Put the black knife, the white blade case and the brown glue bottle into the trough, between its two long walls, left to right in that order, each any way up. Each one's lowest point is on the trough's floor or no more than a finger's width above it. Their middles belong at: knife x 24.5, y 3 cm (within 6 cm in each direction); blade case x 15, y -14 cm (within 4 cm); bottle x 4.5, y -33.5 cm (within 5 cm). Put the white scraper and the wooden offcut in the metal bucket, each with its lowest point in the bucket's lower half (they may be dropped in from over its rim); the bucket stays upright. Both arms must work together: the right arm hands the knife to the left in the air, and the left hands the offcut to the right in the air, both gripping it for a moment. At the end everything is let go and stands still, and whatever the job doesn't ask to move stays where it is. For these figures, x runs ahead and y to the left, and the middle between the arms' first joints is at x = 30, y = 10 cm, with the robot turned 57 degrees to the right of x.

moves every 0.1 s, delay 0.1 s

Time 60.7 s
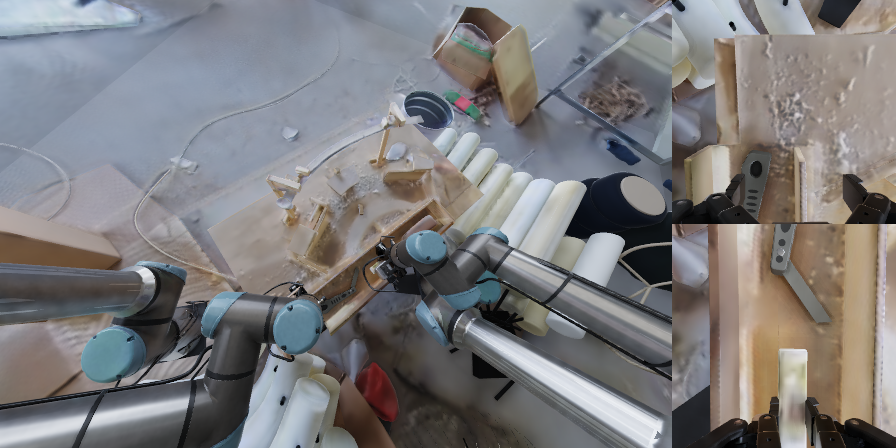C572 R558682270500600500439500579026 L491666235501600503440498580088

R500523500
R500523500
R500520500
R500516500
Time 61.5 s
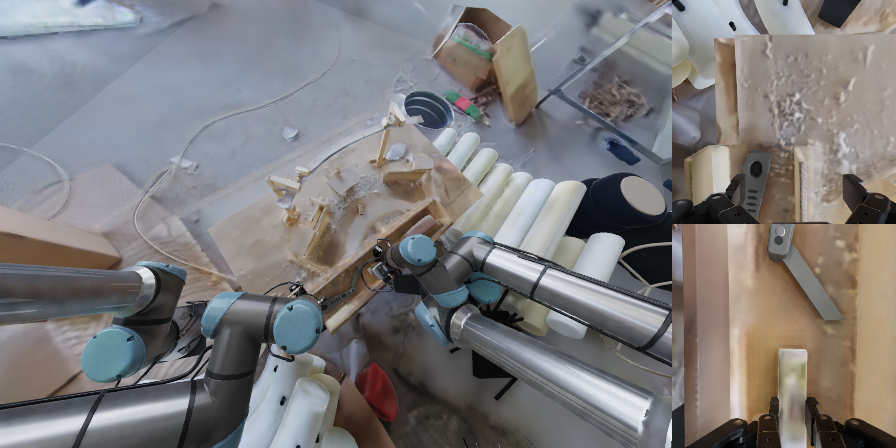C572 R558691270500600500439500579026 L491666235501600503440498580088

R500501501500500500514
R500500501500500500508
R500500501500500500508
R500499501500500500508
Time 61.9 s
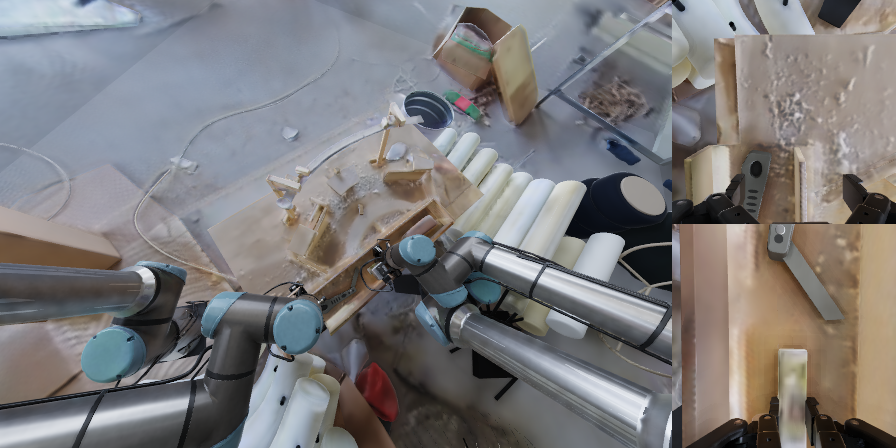C572 R558692270500600500439500579028 L491666235501600503440498580088

R500486501
R500473500
R502452504499500502540
R504437508498500503540
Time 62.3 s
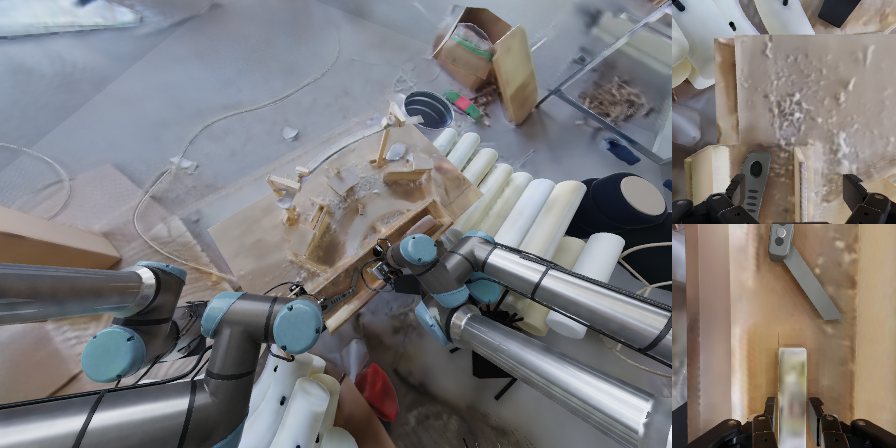C572 R558689270500600499439501579034 L491666235501600503440498580088

R510430520494500508540
R516428531491500513540
R521429541488500517540
R524431547486500520527
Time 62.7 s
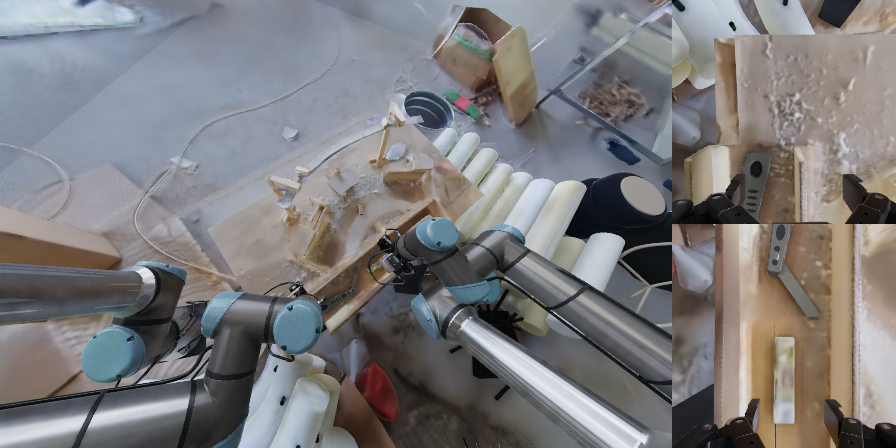C572 R560674275495600495439501579068 L491666235501600503440498580088

R526431550485500522514
R527432552484500523514
R527431553484500523500
R521448541488500518500
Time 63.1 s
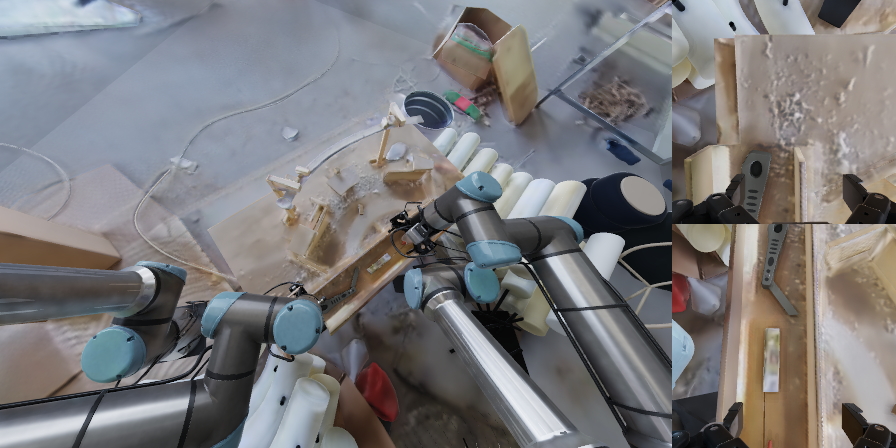C572 R566656288476595480438501579087 L491666235501600503440498580088

R521448542488501518500
R521448542488501518500
R523443546487501519500
R522447543487500518500
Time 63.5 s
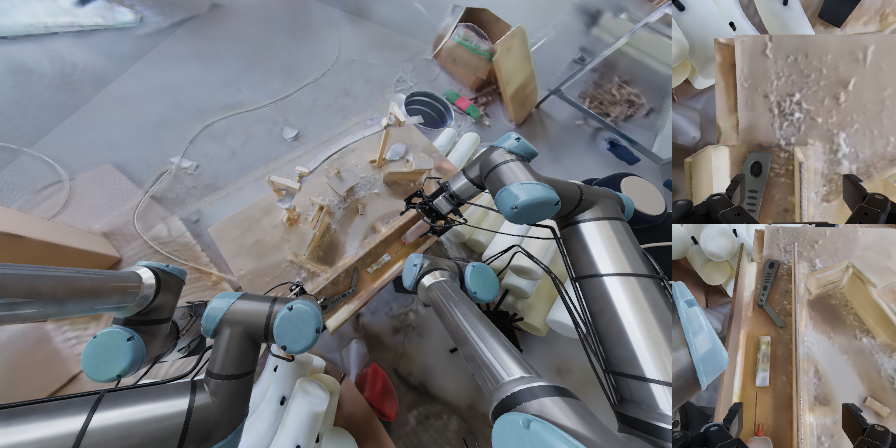C572 R571644297464589471439501579087 L491666235501600503440498580088

R520452539489500516500
R514466528492500511500
R509478518495500507500
R505488510497500504500
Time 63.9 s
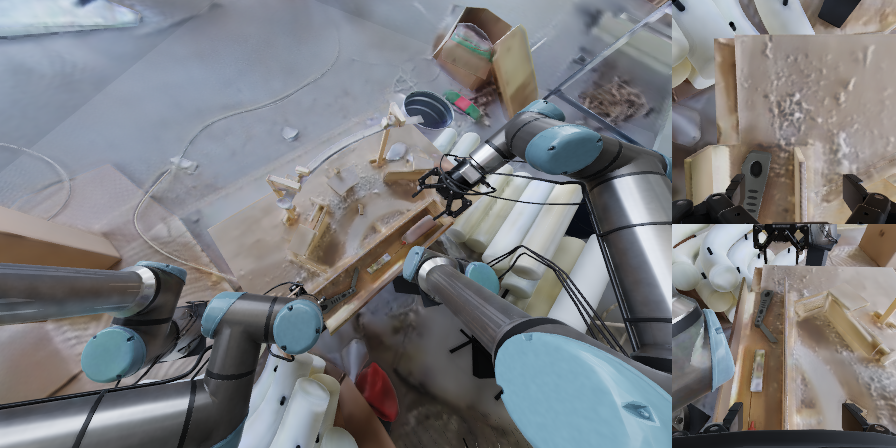C572 R575633306453580463439500579087 L491666235501600503440498580088

R502494505
R501497502
R500498501
hold
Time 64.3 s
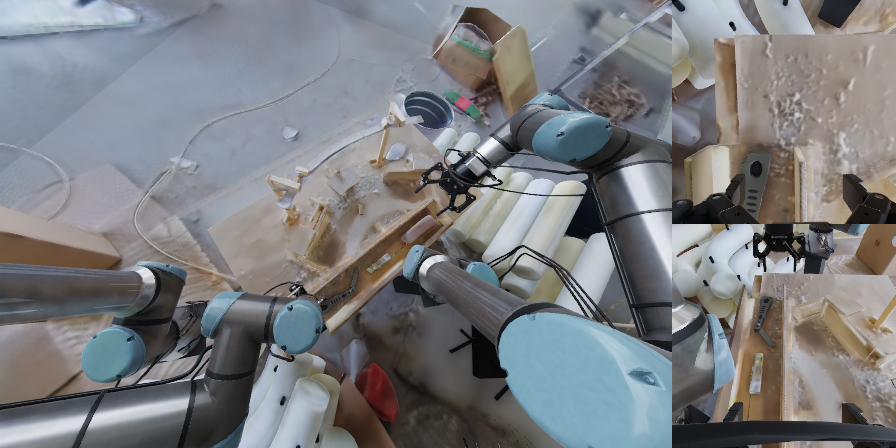C572 R576631308451578461439500579087 L491666235501600503440498580088

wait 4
L504499502500498500500
L516497510501494500500
L533494524502488499500
L553492541503480499500
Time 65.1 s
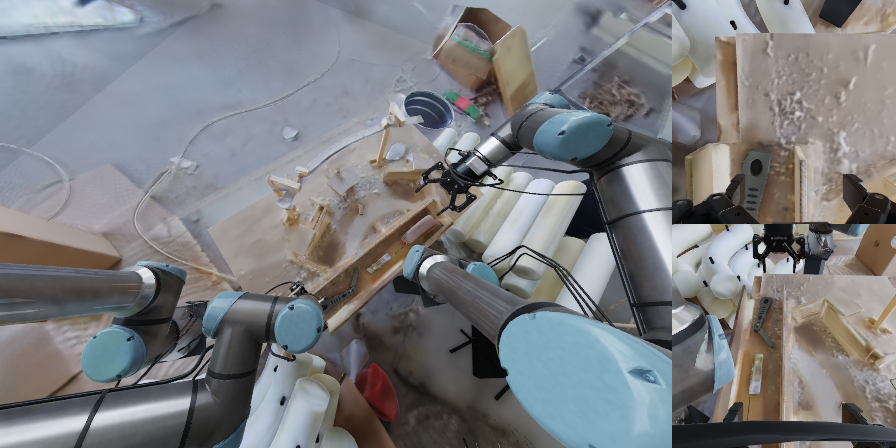C572 R576631308450578461439500579087 L492666236501600503439498579088

L571491561504473498500
L585493582505466497500
L593497602506461496500
L572500585505469497500
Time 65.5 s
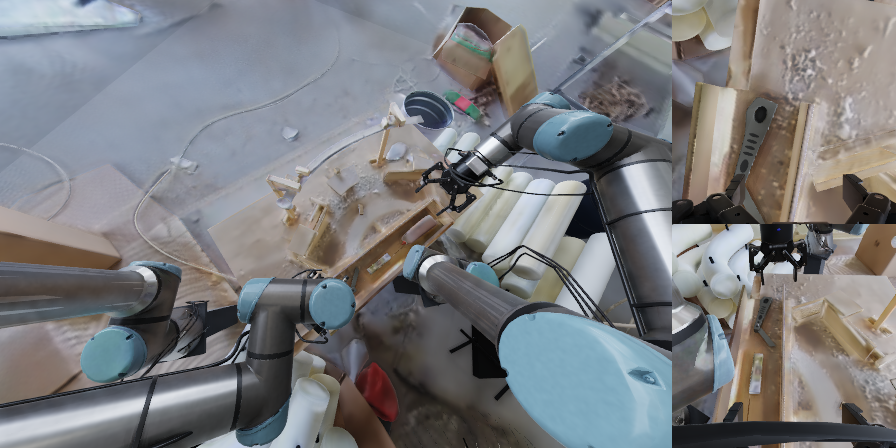C572 R576631308451578461439500579087 L508664249502600507424497565088

L571505599506466497500
L567511611506464497500
L552510591505471497500
L550516605505469497500
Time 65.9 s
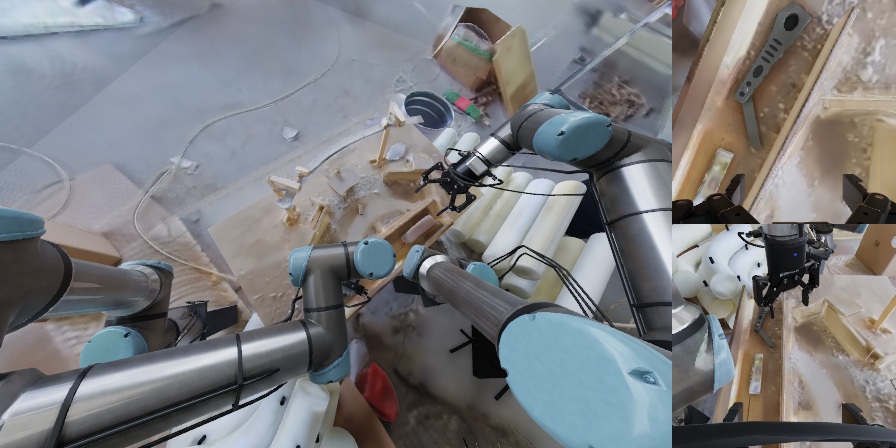C572 R576631308450578461439500579087 L526665273502599512408497540088

L544521613506468497500
L539525622506466497500
L528521597505473498500
L520522592504475498500
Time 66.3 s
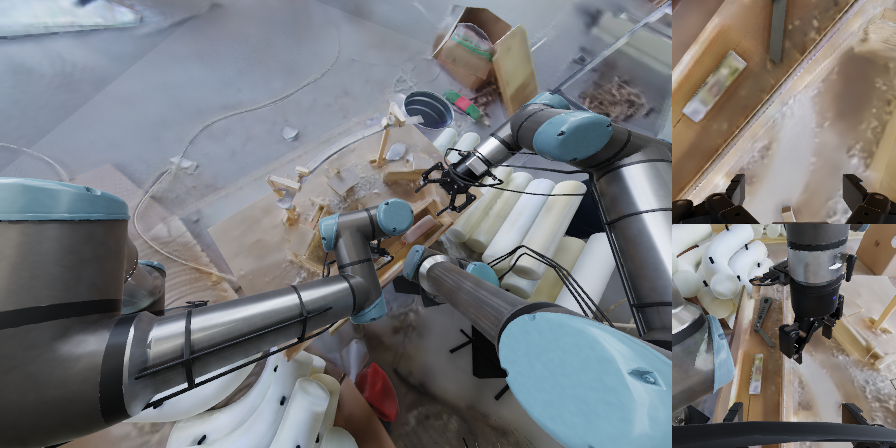C572 R576631308450578461439500579087 L537669299500599517401498515088

L513521579504479498500
L509518564503483498500
L505513545502488499500
L503508527501493499500
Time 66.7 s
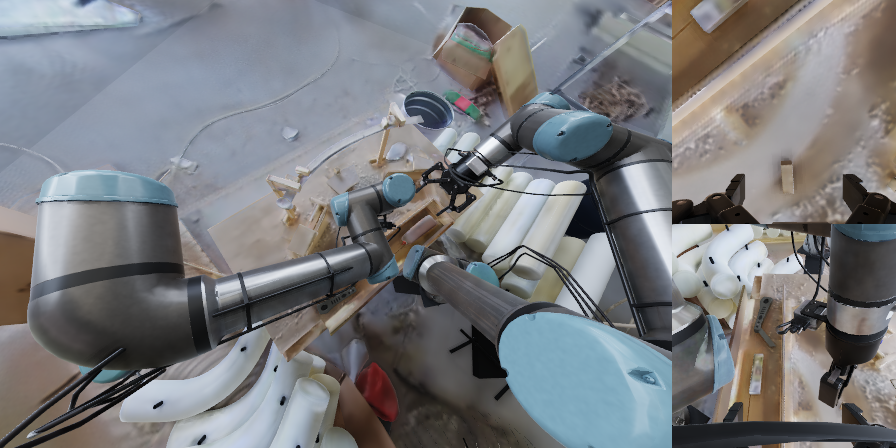C572 R576631308450578461439500579087 L541674318499598520400499496088

L501505515501496500500
L500503507
L500502504
L500501502
